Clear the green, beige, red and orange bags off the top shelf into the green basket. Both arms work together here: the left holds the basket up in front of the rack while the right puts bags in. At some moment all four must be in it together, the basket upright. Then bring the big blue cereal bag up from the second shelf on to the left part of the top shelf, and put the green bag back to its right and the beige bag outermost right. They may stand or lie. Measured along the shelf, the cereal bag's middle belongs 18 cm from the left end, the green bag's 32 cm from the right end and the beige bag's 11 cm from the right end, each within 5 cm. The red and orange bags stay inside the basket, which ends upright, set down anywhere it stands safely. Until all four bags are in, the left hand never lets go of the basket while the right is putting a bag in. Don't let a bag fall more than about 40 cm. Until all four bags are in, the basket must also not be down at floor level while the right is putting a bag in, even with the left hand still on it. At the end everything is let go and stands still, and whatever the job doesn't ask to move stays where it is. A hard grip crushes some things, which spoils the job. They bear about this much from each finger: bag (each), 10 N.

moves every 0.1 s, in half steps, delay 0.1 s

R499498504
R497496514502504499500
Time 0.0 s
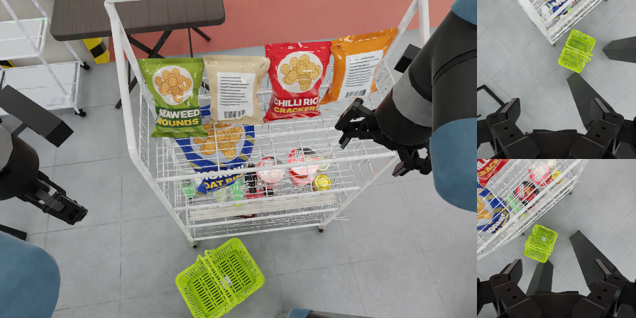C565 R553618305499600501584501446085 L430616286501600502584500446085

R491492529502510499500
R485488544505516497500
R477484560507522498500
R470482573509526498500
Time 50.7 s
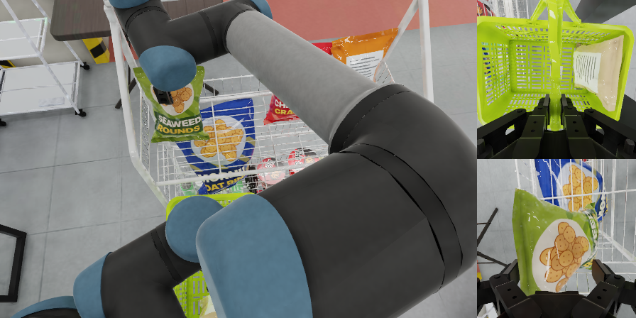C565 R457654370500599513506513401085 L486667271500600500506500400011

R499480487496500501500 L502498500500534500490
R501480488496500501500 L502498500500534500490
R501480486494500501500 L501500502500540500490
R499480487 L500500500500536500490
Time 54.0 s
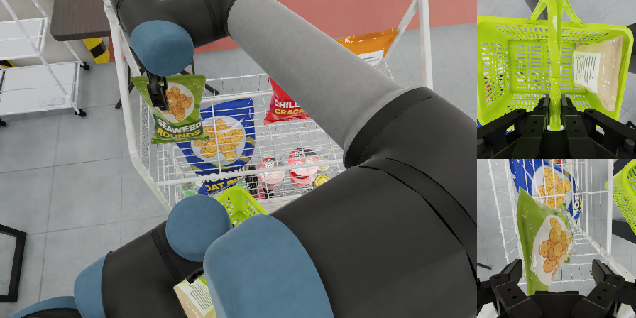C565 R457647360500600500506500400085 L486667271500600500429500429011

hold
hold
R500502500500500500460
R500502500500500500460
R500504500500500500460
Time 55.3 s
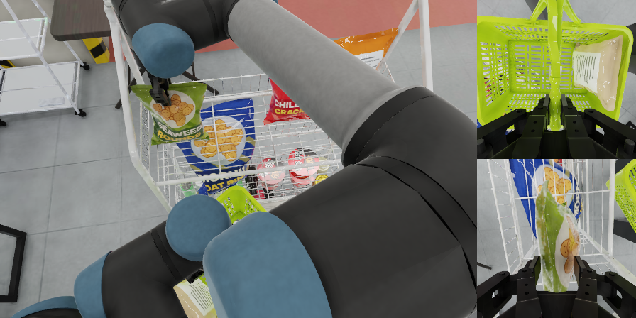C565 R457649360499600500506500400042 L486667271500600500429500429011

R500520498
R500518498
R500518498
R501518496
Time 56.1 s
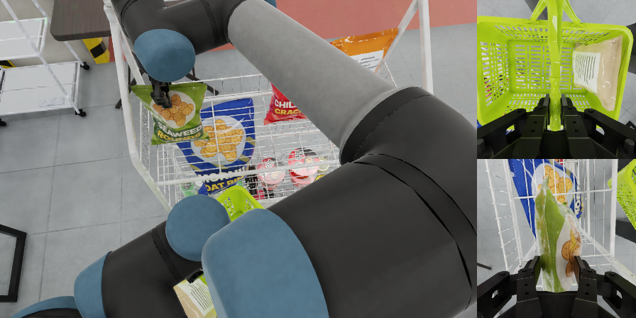C565 R457651360499600500506500400042 L486667271500600500429500429011

R501520496
R501520496
R501520496
R501520496
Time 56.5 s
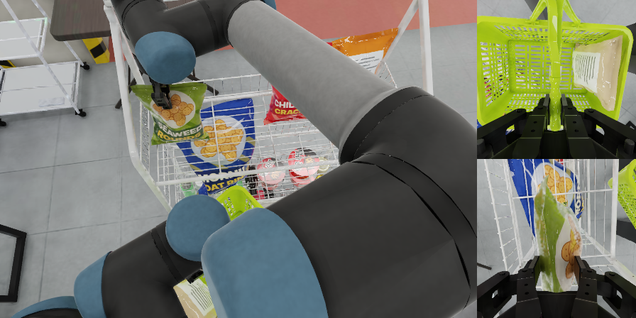C565 R457652360499600500506500400042 L486667271500600500429500429011

R501520496
R501518496
R501516496
R501516496
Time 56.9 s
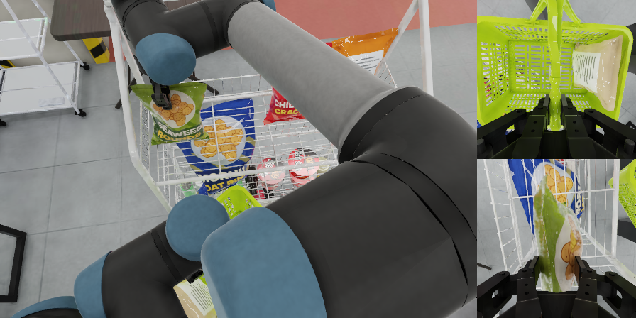C565 R457652360499600500506501400042 L486667271500600500429500429011

R501516496
R501512496
R501510496
R501510496
R501510496
R501510496
R501510496
R501510496
R501510496
R501510496
R501510496
R503488495
R513432491
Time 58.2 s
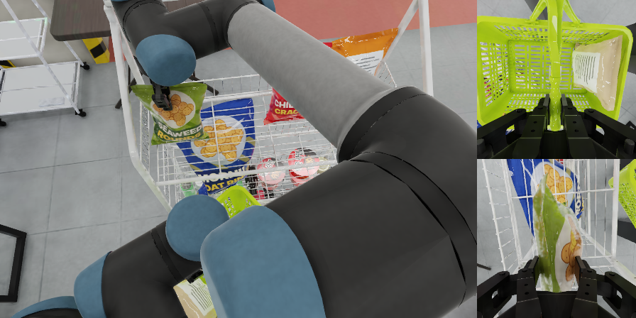C565 R457653360499600500506500400042 L486667271500600500429500429011

R523362481
R532314471
R534318463
R528368470
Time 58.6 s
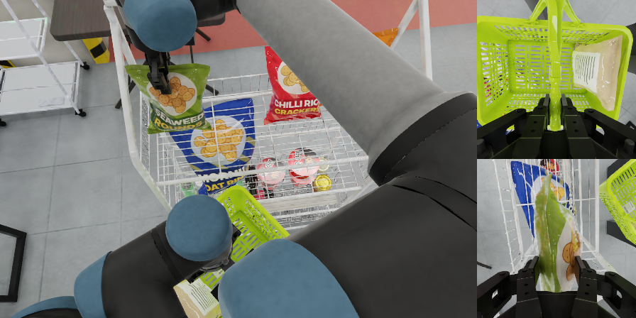C565 R461629356500600499506499400042 L486667271500600500429500429011

R514434485
R505478497
R500494502
R500494502
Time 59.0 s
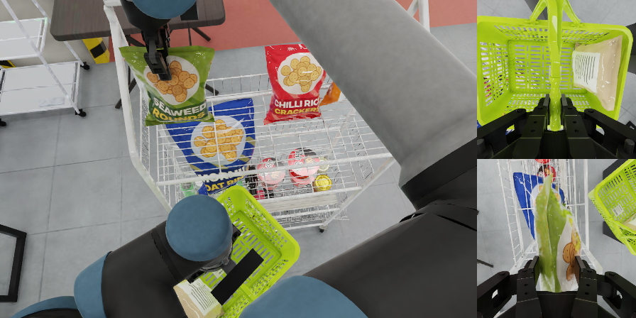C565 R464617353500600499506499400042 L486667271500600500429500429011

R500496502
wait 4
R507498498500502500500
R524502485500508502500
R549508469495518503500
R572518450493528504500
R591526434489536503500
R601536416488542505500
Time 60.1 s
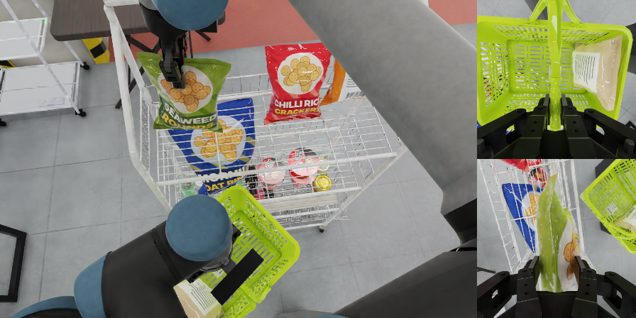C565 R473619347498600496494496400042 L486667271500600500429500429011

R607544399486548505500
R605554384486550507500
R601562375484552506500
R590570370484552506500
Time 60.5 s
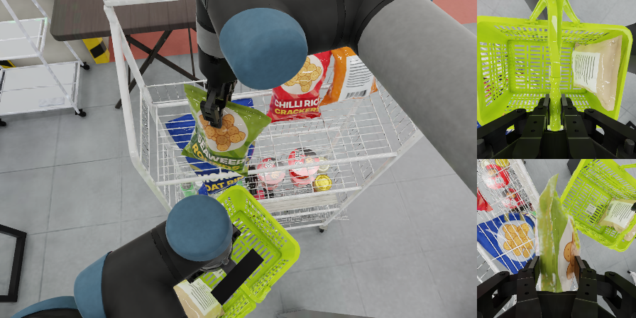C565 R492627328492599489465487407042 L486667271500600500429500429011

R578574369484550506500
R564576374486546505500
R551572387486540505500
R538564404489534503500
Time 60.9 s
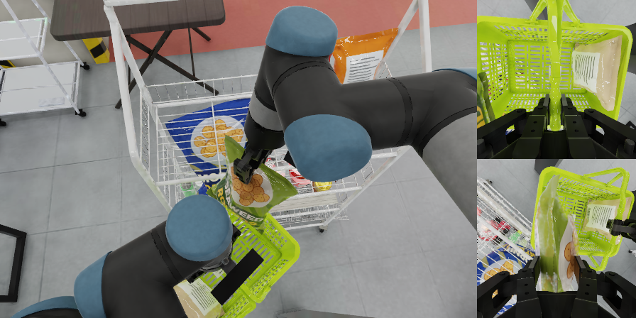C565 R506640305484597484440477424042 L486667271500600500429500429011

R525552426491526504500
R514536452493518502500
R505518479496508501500
R501506494
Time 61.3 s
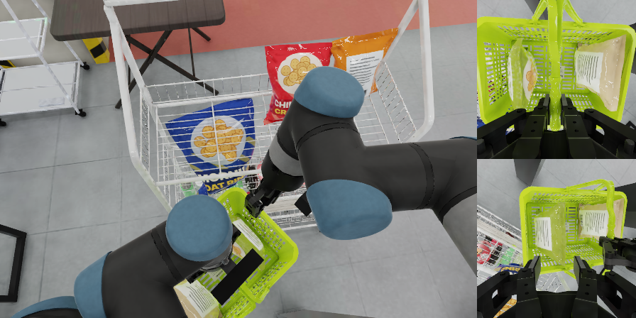C565 R510648293479596482429472435042 L486667271500600500429500429011

R501504496
R501504496
R501504496
R499504498
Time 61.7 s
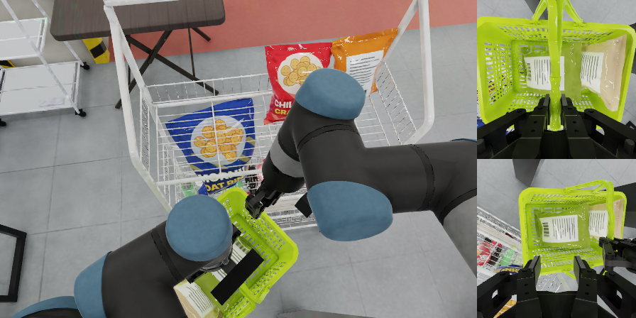C565 R511648293479596482429472435042 L486667271500600500429500429011

hold
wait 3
R500502500500504498516 L498498500
R500502500499510498516 L498496500
R500504502497522497515 L496492501
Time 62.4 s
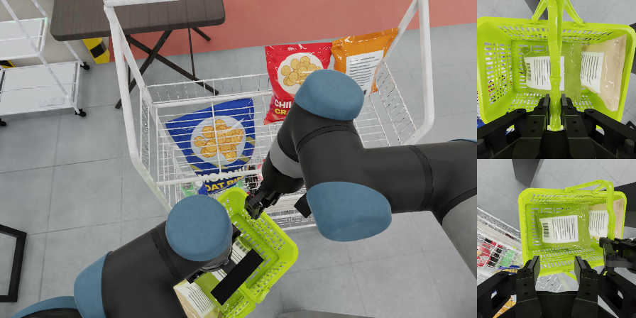C565 R511649293480596482428472437049 L486666271500600500429500429011

R500506502495530497500 L495488503500504500490
R499508504493536494500 L495484505
R499508504494538492500 L495484505500506500490
R499508506494540492500 L495484505500504498490
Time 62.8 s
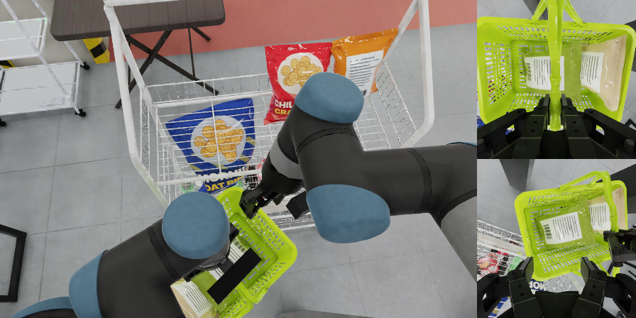C565 R510650293479596482417473452058 L485665271499600499428499430011

R499508506493542494500 L495484505500506498490
R499508506493540494500 L495482505500506498490
R501508504493540494500 L495482505
R501510504494540492500 L493482504500504500490
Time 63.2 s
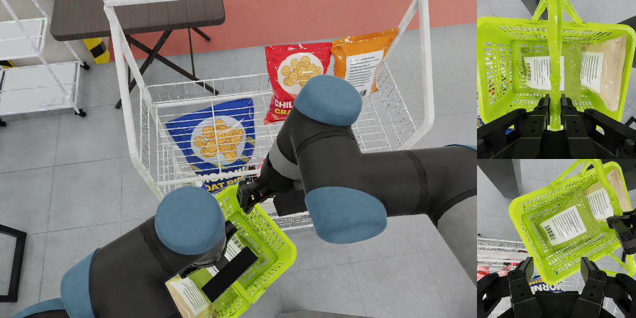C565 R510651294479596484406475476058 L484662272500600499426500433011

R499510504493542494500 L495484505500504500490
R499510506493540494500 L495484505500506500490
R499508506493540494500 L495484505502506500490
R501508506494540492500 L493482504
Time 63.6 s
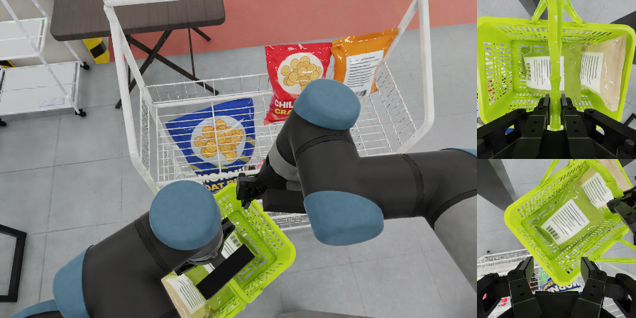C565 R510653295479597485402479502058 L483660273500600499424499435011

R499508504494540492500 L493482504500504500490
R499510504493540494500 L495482505500506498490
R499510504493540494500 L495482505500506498490
R499510504493540494500 L495482505500506498490
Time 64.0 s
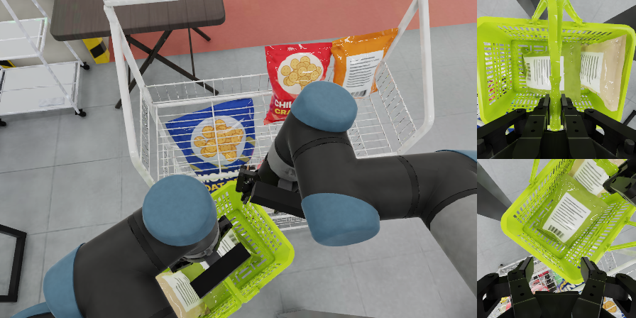C565 R510654296479597486405483528058 L481657273500600499422499438011

R499508504493540494500 L495484505
R500506502495526497500 L497488503
R500506502495524495500 L497490503502504500490
R500506502495524495500 L495488503
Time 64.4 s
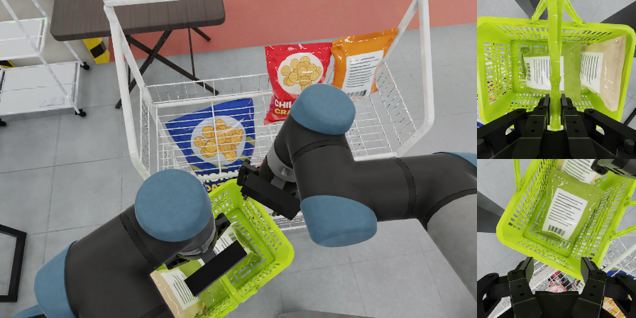C565 R510655296479597487413488548058 L480655274500600499421500439011

R499506504497526495500 L495488503
R499504504497522497500 L497488503500502500490
R500504502497522497500 L497490503
R500504502495524497500 L497488503500504500490
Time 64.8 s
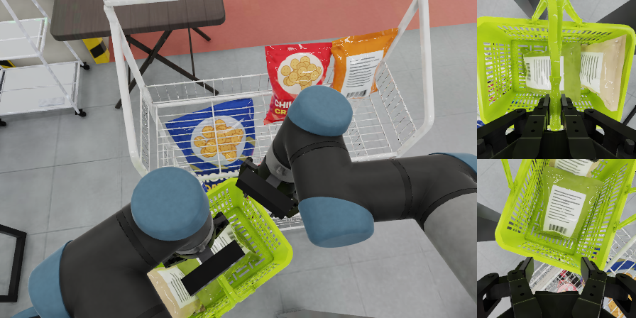C565 R510656297480597488421491561058 L480653275500600500419500441011

R500504502497518497500 L498492501
R499504504499514498500 L500492502
R499502504499512498500 L498492501500502500490
R500502502499514498500 L497490503
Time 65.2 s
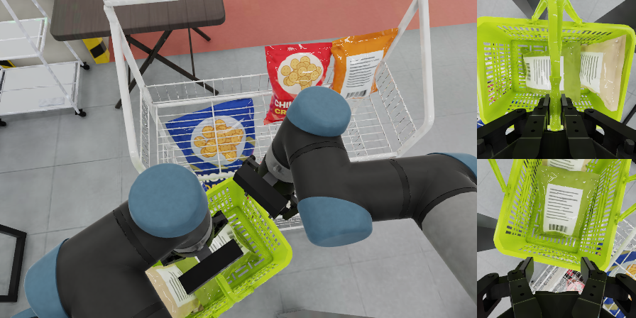C565 R510657297480597488429494570058 L479652275499600500419499442011

R500502502499512498500 L497492503
R500500502499512498500 L500492502500502498490
R498500501499508498500 L500494500
R498500501498506500500 L500494502
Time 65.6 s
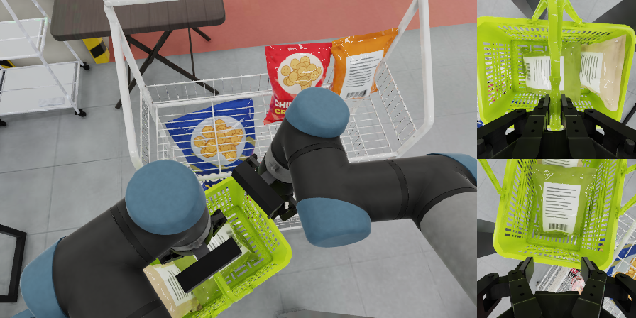C565 R510658297481598488435497576058 L479651275500600500418500443011

R497500503500504500500 L498494501
R499498504500506500500 L498492501500502500490
L498492501
R500500502500504500500 L500492502
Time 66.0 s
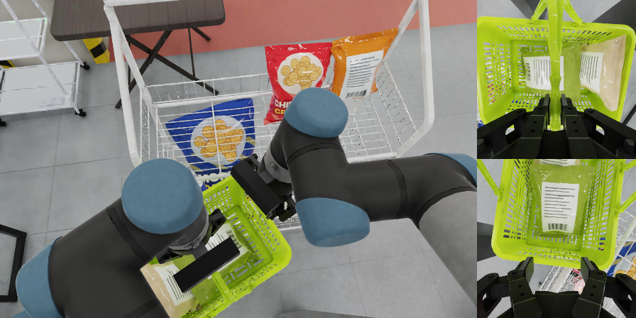C565 R510658298481598488437497577058 L478650275500600500417500444011

L500494502
L500494502500502500490
L498494501
L500494502
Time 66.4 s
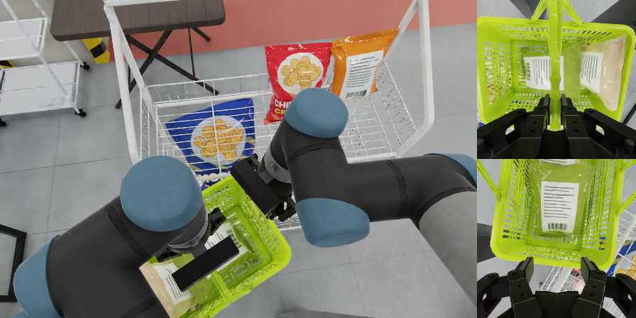C565 R510658298481598489438497578058 L478650276500600499417499444011

L500496500
hold
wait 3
R500510500500502498500
R498520500501504496500
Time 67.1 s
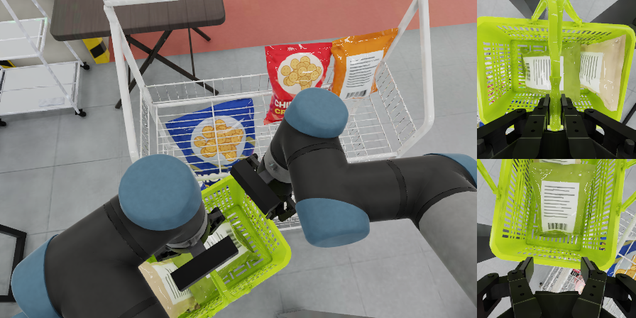C565 R510658298481598489438497578058 L478649276500600499417499445011

R497530497501506494500
R495532495501504494500
R494534492501504494500
R494534492501504494500
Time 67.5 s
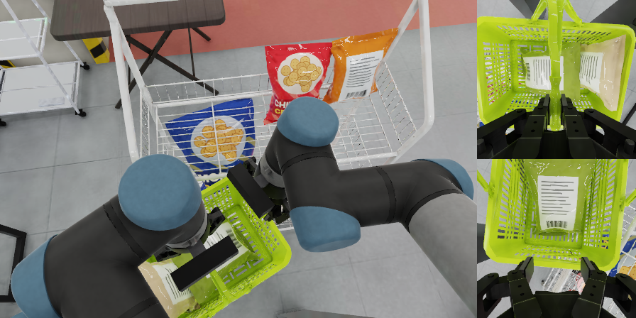C565 R509663298484598491440498580058 L478649276500600499417499445011

R496524493
R498526493501502496500
R496528493501502494500
R494536492501504494500
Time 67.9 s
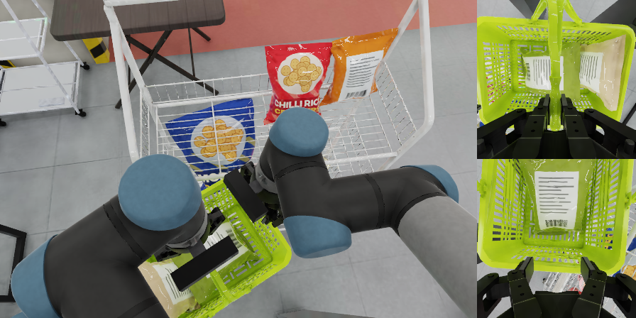C565 R509667297486599492442498582058 L478649276500600500417499445011

R494534492501504494500
R496528493
R496528493501502494500
R496530493501502494500
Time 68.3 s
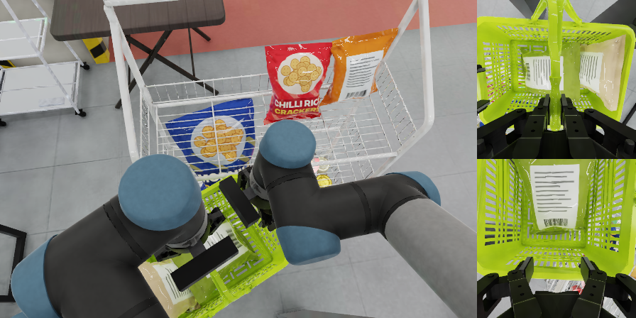C565 R508672297489599494444499583058 L478649276500600500417499445011

R496536491501504494500
R496534491501504494500
R496526493
R496526493501502494500
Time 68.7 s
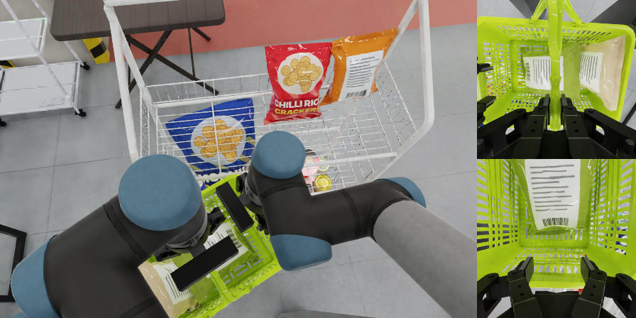C565 R507678297492600496447499585058 L478649276500600500417499445011

R498530493
R496536491501502494500
R496536493501502494500
R496524493
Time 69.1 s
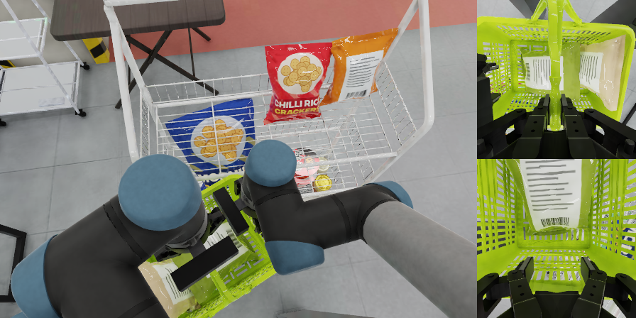C565 R506683296494600497448500585058 L478649276500600500417499445011

R499524494501500496500
R499528494503500495500
R498536491504500493500
R498536493502500492500
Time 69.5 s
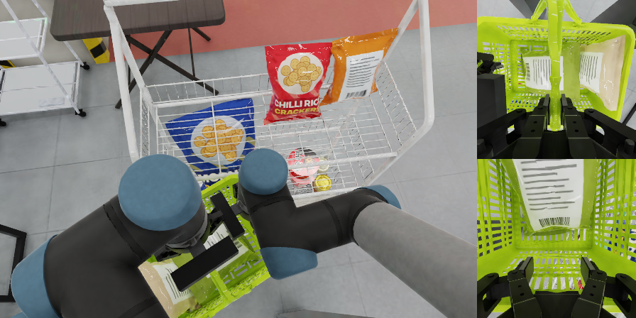C565 R506688296497600499449499586058 L478649276500600500417499445011

R498534493501498494500
R498536493501498494500
R498534493503498495500
R498534493503500495500
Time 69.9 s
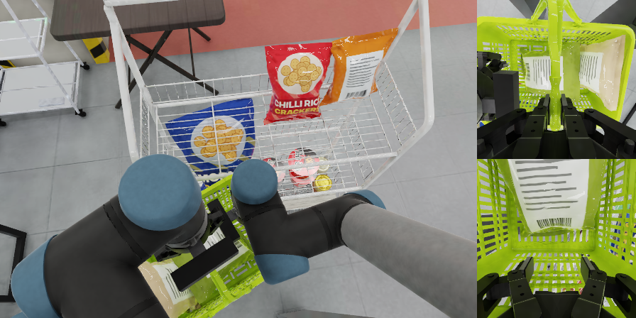C565 R505694296501600501448500586058 L478649276500600500417499445011

R499532494
R499534494501500494500
R501534494501500494500
R501530494
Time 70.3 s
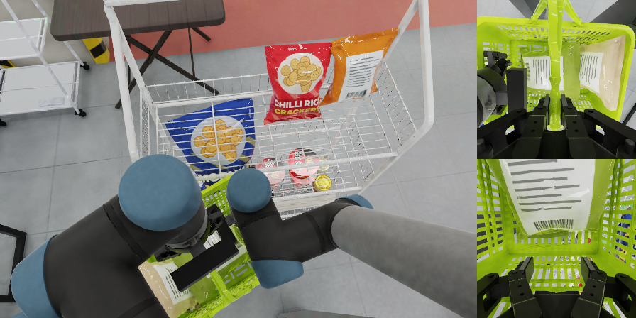C565 R505699295504600503449500586058 L478649276500600500417499445011

R501528496501498496500
R501530496
R503534497501498494500
R503526497
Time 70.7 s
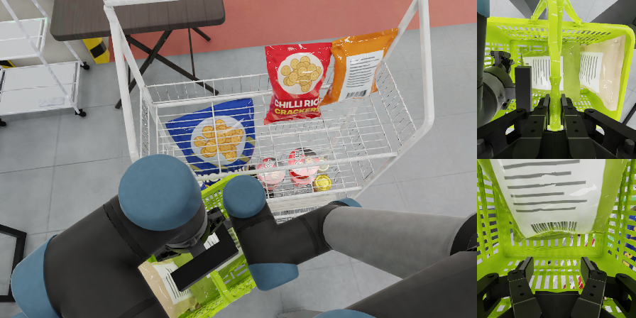C565 R505705295506600504448500586058 L478649276500600500417499445011

R501526496
R501528496501500496500
R501534496
R501524496
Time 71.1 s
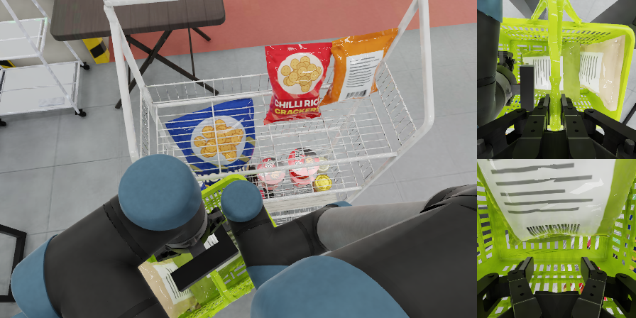C565 R506710296508600505449500586058 L478649276500600500417499445011

R500524498502500499500
R500526498
R501526496
R501526496
